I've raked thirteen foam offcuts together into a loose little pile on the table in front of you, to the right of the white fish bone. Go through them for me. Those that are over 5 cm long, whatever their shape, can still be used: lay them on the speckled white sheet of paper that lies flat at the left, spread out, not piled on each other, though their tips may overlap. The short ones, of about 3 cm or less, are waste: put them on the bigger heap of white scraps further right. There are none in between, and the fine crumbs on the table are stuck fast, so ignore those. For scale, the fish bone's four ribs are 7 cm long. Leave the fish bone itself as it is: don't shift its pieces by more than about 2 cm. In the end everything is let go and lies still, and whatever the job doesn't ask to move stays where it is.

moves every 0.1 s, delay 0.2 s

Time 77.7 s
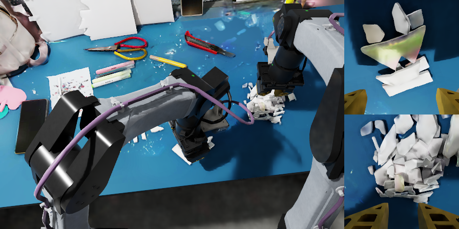C564 R557661343502600497600498497024 L502672313497600491541493409064

L498521500
L498521500
L498520500
L498519500
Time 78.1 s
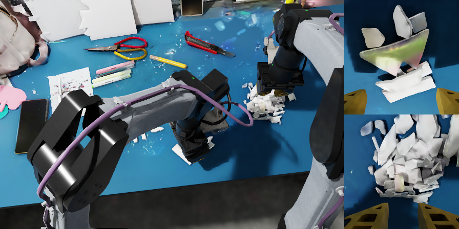C564 R557661343502600497600498497024 L502674313497600491541493409064

L498517500
L497515499
L497514499
L497514499
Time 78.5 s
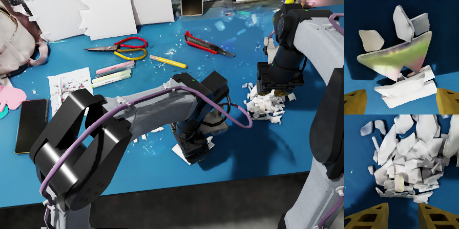C564 R557661343502600497600498497024 L502676313497600492541494409064

L497513499
L497513499
L497511499
L499507500
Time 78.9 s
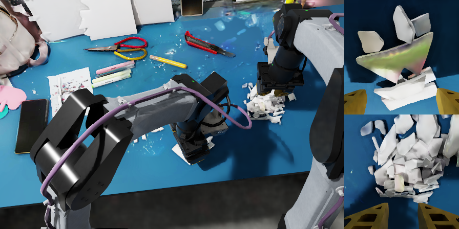C564 R557661343502600497600498497024 L502677313497600491541493409064

L500502502
hold
hold
hold
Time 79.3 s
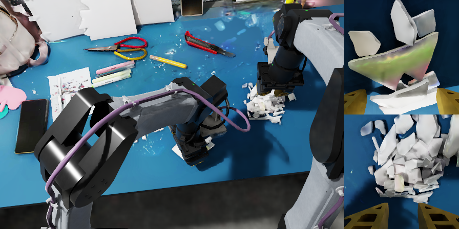C564 R557661343502600497600498497024 L502679313496600491541493409064

hold
L499500500501500500495
L499500500500500500495
L499500500500500500492
L499499500500500500492
L499499501500500500492
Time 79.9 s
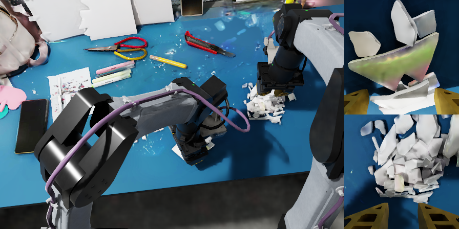C564 R557661343502600497600498497024 L502679313496600491541493409059

L499499500500500500492
L499499500500500500492
L499499500500501500492
L499499500500500500495
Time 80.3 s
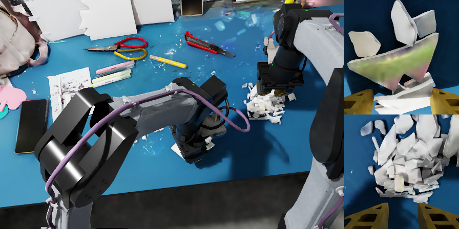C564 R557661343502600497600498497024 L502679313497600491541493409051

L499499500500500500506
L499493500
L499486500
L499474500
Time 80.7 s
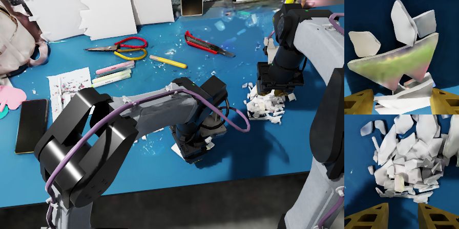C564 R557661343502600497600498497024 L502679313497600491541493409050

L499461500
L500452501
L501446501
L499456500
L497469498
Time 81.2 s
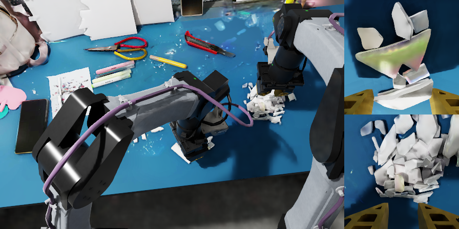C564 R557661343502600497600498497024 L502675313495599490541493409050

L496481496
L496484497
L498484499
L500485501
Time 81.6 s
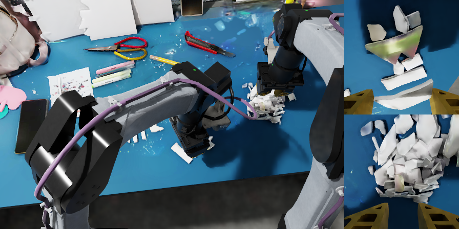C564 R557661343502600497600498497024 L502668313495599490541493409050

L502488502
L501493501
hold
hold
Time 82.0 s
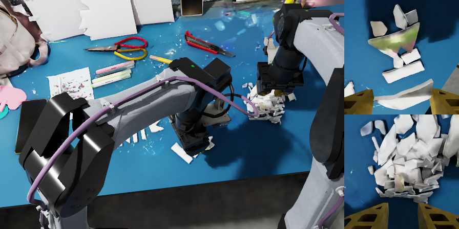C564 R557661343502600497600498497024 L502664313496600491541493409050

hold
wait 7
R494499497499502500500 L490502508501502500500
R489499494499505500500 L479502515501503500500
R483499491500509500500 L469501522501504500500
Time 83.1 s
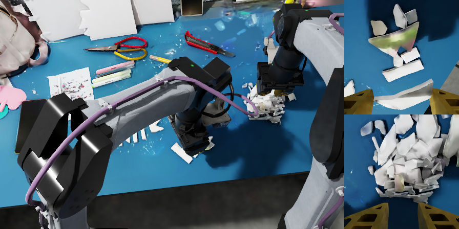C564 R557661343502600497600498497024 L502664313496600491541493409050

R478499488500511500500 L465501523501506500500
R475497486500512500500 L465500523501508500500
R476492487502514500500 L466501521501509500500
R477488489503515500505 L465501520501509500500
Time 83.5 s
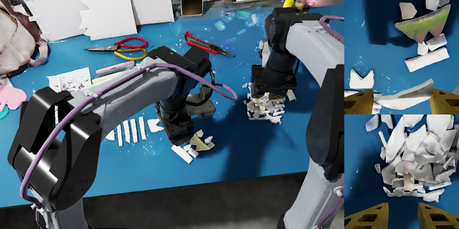C564 R552663341502600494600497491024 L492664320496600491540494409050

R478485488504515500505 L465501520501509501500
R478485489504515500500 L465501520501510501500
R477486487504515500500 L466501521501510501500
R477487487503515500500 L466501522500510500500
